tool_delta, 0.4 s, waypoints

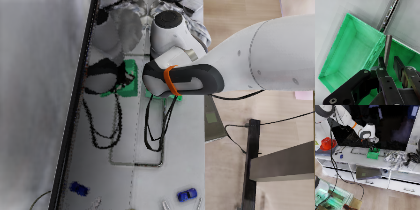R 15 769 372, -4 100 -4, -93 -6 -35, 20. Camera 828, 1 94 35, 100 -1 0

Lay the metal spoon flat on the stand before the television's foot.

R491504514500497502500
